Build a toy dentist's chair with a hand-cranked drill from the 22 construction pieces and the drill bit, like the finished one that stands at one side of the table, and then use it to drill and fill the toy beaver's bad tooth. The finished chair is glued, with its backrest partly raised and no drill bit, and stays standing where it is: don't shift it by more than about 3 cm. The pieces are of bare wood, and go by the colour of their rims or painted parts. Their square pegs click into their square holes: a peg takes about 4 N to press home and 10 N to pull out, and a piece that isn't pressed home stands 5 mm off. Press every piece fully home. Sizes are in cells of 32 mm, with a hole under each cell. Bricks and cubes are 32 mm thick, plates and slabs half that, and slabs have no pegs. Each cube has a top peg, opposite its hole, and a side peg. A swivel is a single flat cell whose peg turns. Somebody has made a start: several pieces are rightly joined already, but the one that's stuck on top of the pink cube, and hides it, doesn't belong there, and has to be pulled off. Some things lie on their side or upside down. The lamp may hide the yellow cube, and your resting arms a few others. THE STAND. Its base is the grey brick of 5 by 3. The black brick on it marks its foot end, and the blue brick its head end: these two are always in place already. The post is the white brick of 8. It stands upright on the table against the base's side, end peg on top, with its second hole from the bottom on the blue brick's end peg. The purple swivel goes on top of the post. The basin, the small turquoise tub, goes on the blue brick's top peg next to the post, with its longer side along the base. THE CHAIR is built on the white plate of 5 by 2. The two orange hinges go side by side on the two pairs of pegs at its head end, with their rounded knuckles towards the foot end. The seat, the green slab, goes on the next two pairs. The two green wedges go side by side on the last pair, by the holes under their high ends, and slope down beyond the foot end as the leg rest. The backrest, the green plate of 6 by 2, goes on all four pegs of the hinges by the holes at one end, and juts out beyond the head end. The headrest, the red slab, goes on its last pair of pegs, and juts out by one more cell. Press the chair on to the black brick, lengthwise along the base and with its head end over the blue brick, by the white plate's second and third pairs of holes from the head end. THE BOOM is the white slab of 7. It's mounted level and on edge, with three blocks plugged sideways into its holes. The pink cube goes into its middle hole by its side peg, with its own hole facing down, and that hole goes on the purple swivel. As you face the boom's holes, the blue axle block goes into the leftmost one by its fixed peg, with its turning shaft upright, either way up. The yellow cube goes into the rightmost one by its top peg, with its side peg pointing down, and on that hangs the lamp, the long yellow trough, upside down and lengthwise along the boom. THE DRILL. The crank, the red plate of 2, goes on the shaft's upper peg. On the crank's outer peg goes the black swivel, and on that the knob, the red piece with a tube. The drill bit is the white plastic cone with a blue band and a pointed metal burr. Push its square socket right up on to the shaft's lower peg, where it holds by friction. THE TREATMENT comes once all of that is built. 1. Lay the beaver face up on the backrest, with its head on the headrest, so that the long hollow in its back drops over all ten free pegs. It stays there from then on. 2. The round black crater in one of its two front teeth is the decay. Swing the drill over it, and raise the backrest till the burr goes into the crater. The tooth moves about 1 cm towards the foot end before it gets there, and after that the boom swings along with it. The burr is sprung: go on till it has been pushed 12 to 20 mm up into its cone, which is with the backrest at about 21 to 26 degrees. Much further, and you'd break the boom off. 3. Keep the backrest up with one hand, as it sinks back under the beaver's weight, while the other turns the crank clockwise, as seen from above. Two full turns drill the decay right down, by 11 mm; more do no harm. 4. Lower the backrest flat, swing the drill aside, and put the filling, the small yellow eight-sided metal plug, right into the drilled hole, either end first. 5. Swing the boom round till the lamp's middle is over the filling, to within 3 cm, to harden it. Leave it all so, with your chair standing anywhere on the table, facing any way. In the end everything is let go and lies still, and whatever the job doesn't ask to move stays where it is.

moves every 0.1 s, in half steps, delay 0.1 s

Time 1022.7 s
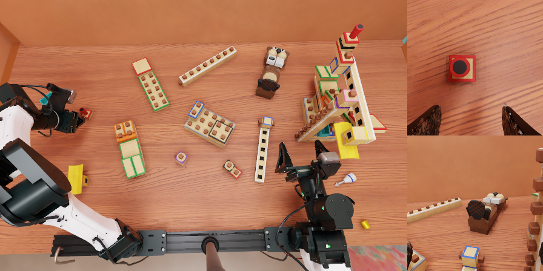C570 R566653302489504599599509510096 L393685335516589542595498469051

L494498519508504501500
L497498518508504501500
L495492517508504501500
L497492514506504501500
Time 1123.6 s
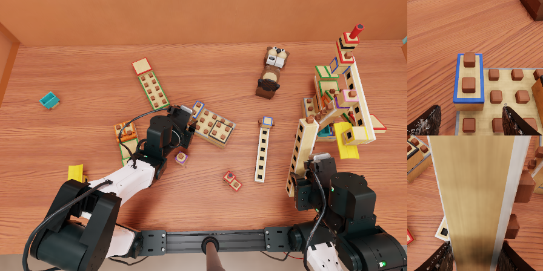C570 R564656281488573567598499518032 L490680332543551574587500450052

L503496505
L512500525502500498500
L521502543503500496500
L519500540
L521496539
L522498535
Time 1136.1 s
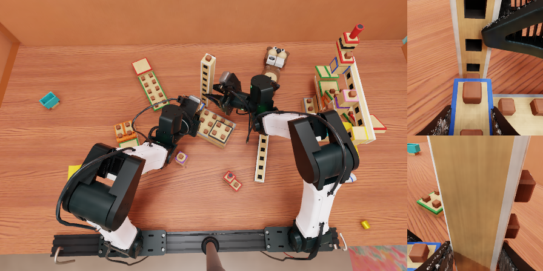C570 R505677357414525545546499589032 L495687344543550575587499451031

R498502498 L487560469480500507490
L487560469480500507490
L487560469480500507490
R497500495497502495490 L487560469480500507490
R494498491497502493490 L487560471480500507490
R493498493497502493490 L487560471480500507490
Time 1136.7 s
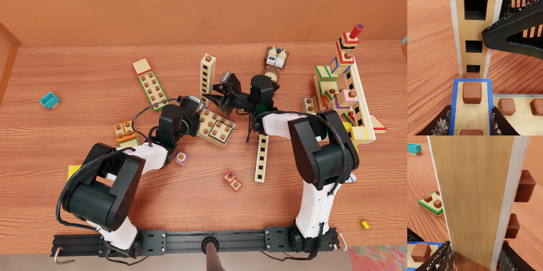C570 R505677356414525544546499589032 L495687344543550575587499451031

R495498493 L487560471480498507490
R497500495 L487560471480498507490
R497504495 L487560471480498507490
R497504495 L489560470480500507490
R497504495 L489560470480500507490
R497504495 L487560469480500507490
R497504495 L489560470480500507490
R499504496 L489560470480500507490
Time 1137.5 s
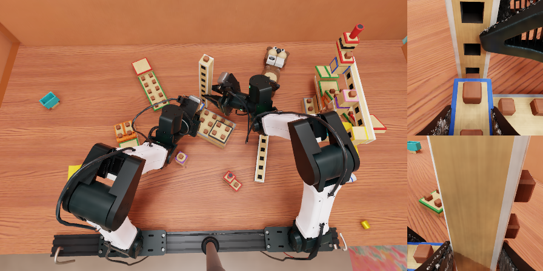C570 R504677356414527544546499589032 L495687344543550575587499451031

R499504496 L487560469480500507490
R501504496 L487560469480500507490
R501504496 L489560470480500507490
R501504496 L487560469480500507490
R501504496 L487560469480500507490
R501504496 L487560469480500507490
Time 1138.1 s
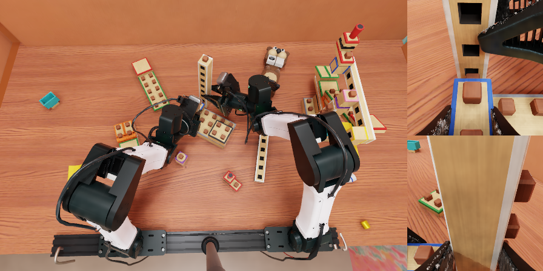C570 R504677356415527545546499589032 L495687344543550575587499451031

R501504496 L487560469480500507490
R503504496 L487560469480500507490
R502504498 L487560469480500507490
L487560469480500507490
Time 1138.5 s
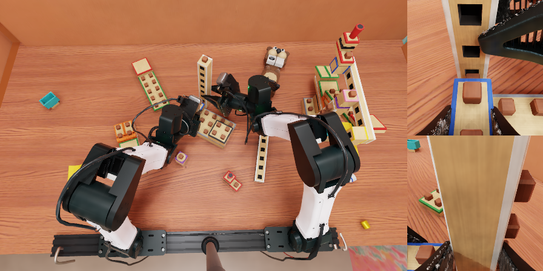C570 R504677355415528545546498589032 L495687344543550575587499451031

L487560471480500507490
L487560471480498507490
L487560471480498507490
R502500498498498502490 L487560469480500507490
R502496498 L489560470480500507490
R502496498 L489560470480500507490
L487560469480500507490
R502498500 L487560469480500507490
R502500500 L489560470480500507490
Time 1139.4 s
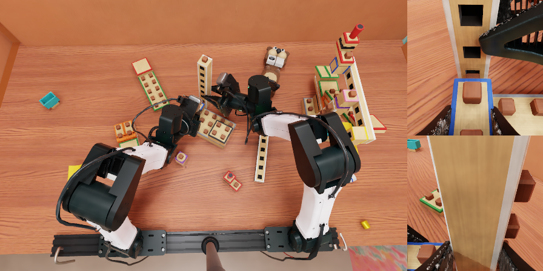C570 R504677355415528545546499589032 L495687344543550575587499451031

L487560469480500507490
L487560469480500507490
L487560469480500507490
L487560469480500507490
L487560469480500507490
L487560469480500507490
L487560469480500507490
L487560471480498507490
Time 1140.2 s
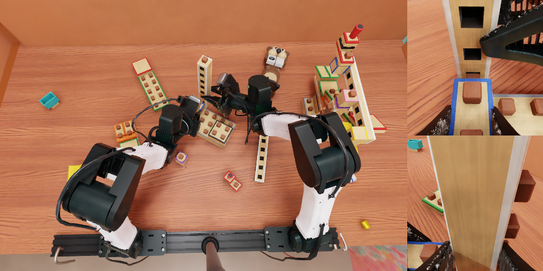C570 R503677355414528543545499589032 L495687344543550575587499451031

L487560471480498507490
L487560469480500507490
L489560470480500507490
R502498502 L489560470480500507490
L487560469480500507490
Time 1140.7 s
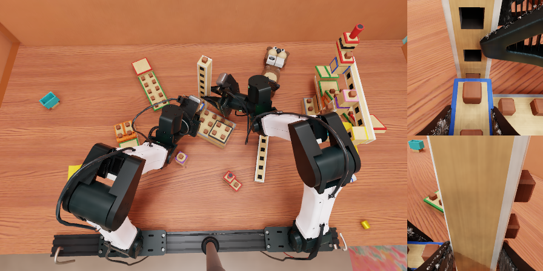C570 R503677354414528543545500589032 L495687344543550575587499451031

R502496500500500502490 L489560470480500507490
R502496500 L487560469480500507490
R498500498 L487560469480500507490
R496504497498502500490 L489560470480500507490
R494502499500502500490 L487560469480500507490
R496498501 L487560469480500507490
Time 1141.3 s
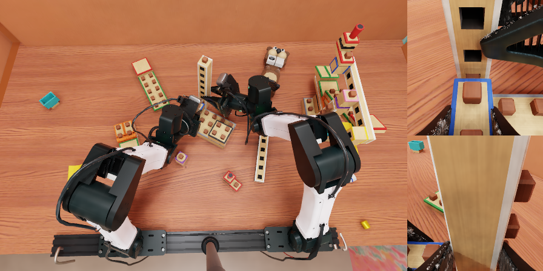C570 R503677354414527543545500589032 L495687344543550575587499451031

R498496498 L489560470480500507490
R497496493502500502490 L487560469480500507490
R499498496500500500490 L487560469480500507490
R498500498500502498490 L487560469480500507490
R500498500 L487560469480498507490
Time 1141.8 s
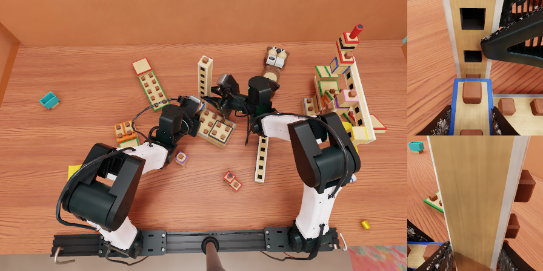C570 R503677354414527543545500589032 L495687344543550575587500450031

R502498502 L487560471480498507490
L487560469480500507490
L487560469480500507490
L487560469480500507490
R502496502 L487560469480500507490
R502496502 L487560469480500507490
R502496502 L487560469480500507490
R502496502 L487560469480500507490
R502496502 L487560469480498507490
R502494502 L487560469480498507490
R502492502502500502490 L487560469480500507490
R502490502 L487560469480500507490
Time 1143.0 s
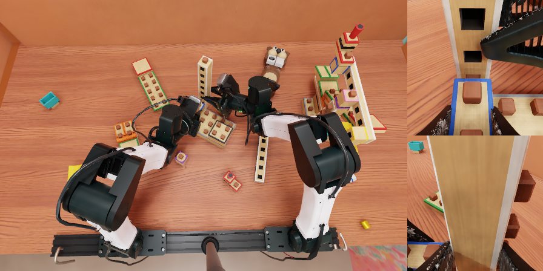C570 R503677354414527543545500589032 L495687344543550575587500450031

R500492500 L487560469480500507490
R498490500 L487560469480500507490
R494490497 L487560469480500507490
R493490495502498502490 L487560469480500507490
R495490493499498504490 L487560469480498507490
R494492489497498506490 L487560471480498507490
R492494486495496505490 L487560469480500507490
R491498484495496503490 L487560469480500507490
R489498484498496502490 L487560469480500507490
R487498483500494502490 L487560469480500507490
R487498483497494504490 L487560469480500507490
R489496482497494504490 L487560469480500507490
R487496481497494504490 L487560469480498507490
R487496481497494504490 L487560471480498507490
R487496481497494504490 L487560469480500507490
R487496481497494504490 L487560469480500507490
R487496481497494504490 L487560469480500507490
R489496484497494504490 L487560469480500507490
R490496486497496504490 L487560469480500507490
R492496488497496504490 L487560469480498507490
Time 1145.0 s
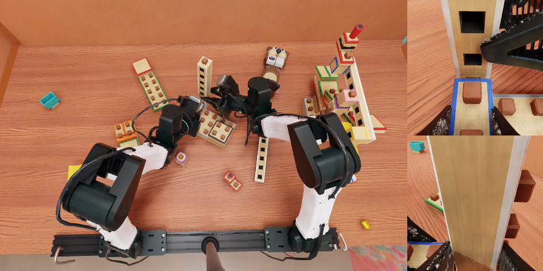C570 R503677353414527543545500589032 L495687344543550575587500450031

R492496488495494503490 L487560469480498507490
R492496488495494503490 L487560469480500507490
R492496488497494504490 L487560469480500507490
R486498479493490505490 L489558471481500505490
R477502469491486504490 L490554476483500505490
R473504458489484506490 L490550478485500505490
R467506449487480506490 L492546480485498505490
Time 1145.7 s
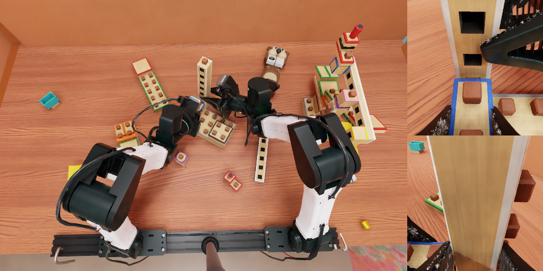C570 R503677353414527544545500589032 L495687344543550575587500450031

R460508442484476507490 L493544482487498504490
R456510433482472509490 L495540485487500504490
R449512423480468508490 L495538485489500504490
R444516416478464510490 L496534489489500502490
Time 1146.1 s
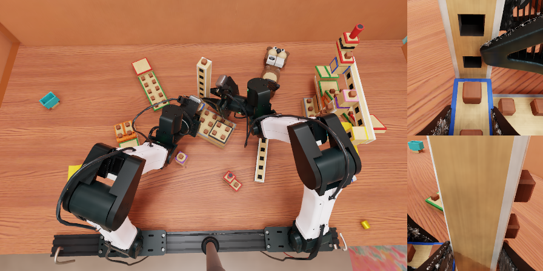C570 R503677353415527544546500589032 L495687344543550575587500450031

R446514419480464510490 L496534489489500502490
R443516414477462512490 L496532489491498502490
R438516409475460512490 L498530491491498502490
R435520402473458511490 L497528493491500502490
R435518402473458513490 L497528493491500502490
R435516402477454512490 L497526493491498502490
R435514402480450510490 L497526493491498502490
R433516402482456511490 L497528493491500502490
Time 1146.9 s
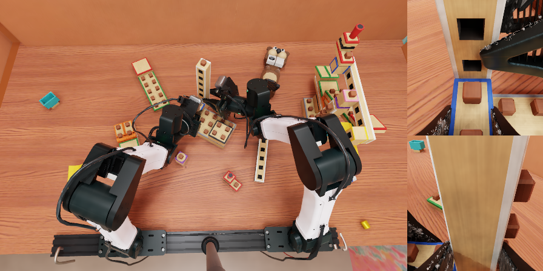C570 R502677352415528544546499589032 L495687344543550575587500450031

R433518400482462509490 L497528493491500502490
R435518402475466512490 L497528493491500502490
R434518406471466513490 L497526493491498502490
R436516409466458516490 L497528493491498502490
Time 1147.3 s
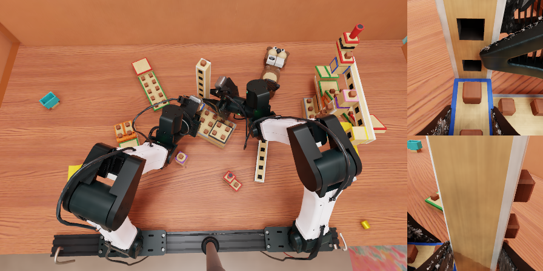C570 R503677352416528546548499588032 L495687344543550575587500450031

R435516411464452518490 L497528493491498502490
R436516407468448516490 L497526493491498502490
R436516405473444515490 L497526493491498502490
R435516404475450514490 L497526493491500502490
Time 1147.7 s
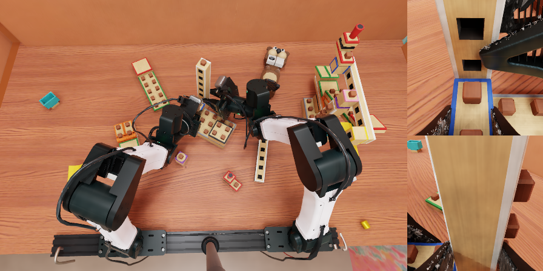C570 R503677352415528545547500588032 L495687344543550575587500450031

R435516402477456514490 L497528493491500502490
R435518402475456514490 L497526493493500503490
R437520403475456514490 L499526494493500503490
R435518402475456514490 L497528493491500502490
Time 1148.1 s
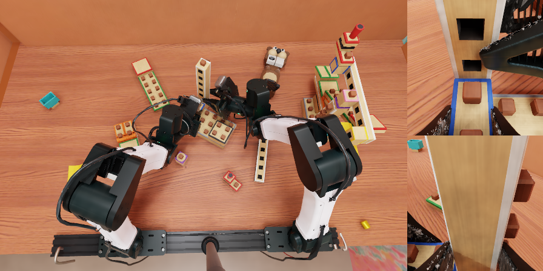C570 R503677352415528545547500588032 L495687344543550575587500450031

R435520402473456513490 L497528493491500502490
R437520403473456513490 L497528493491500502490
R435520402473456513490 L497526493491500502490
R435518402475456514490 L497526493491500502490
R435518402475456514490 L497528493491500502490
R448516421477462512490 L497524493493500503490
R459512437482470509490 L497522493
R467512449484476507490 L497520493496500501490
R473508460489480506490 L497518493
R478506467491484504490 L498518491
R478506467491484504490 L497516493
R482506474493486505490 L497516493498500500490
R486504479493488503490 L497514493
R489506484493490503490 L498514491
R492504488495492503490 L498514491
R495502495498496502490 L498514491
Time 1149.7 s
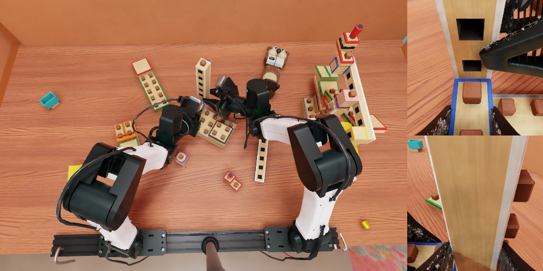C570 R503677352415528545547500588032 L495687344543550575587500450031

R498504498 L498512491
R498502500498498502490 L498512491
L498512491
L498512491
R498504498498498502528 L498512491
R498504500498498502528 L498512491
R498502500498498500523 L498512491
R500498508 L497512493
R502496513506502499500 L497512493
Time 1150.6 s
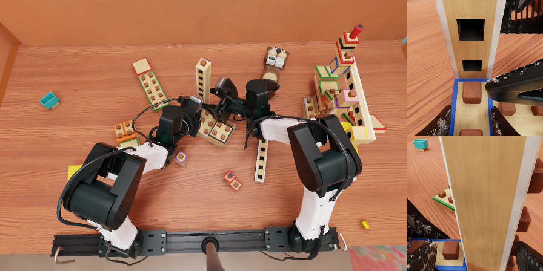C570 R502678350414529542545504589059 L495687344543550575587500450031

R503492515508502500500 L496512491
R503492515508504500500 L496512491
R503492515508504500500 L496512491
R503494515509504498500 L496512491
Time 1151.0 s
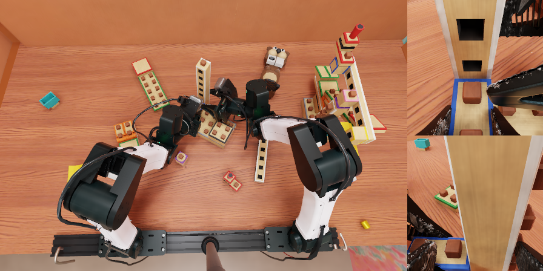C570 R502678350414530541544505590059 L495687344543550575587500450031

R503492515509504498500 L496512491
R503492515509504498500 L496512491
R503492515509504498500 L496512491
R503492515509504498500 L497512493
R503492515509504498500 L497512493
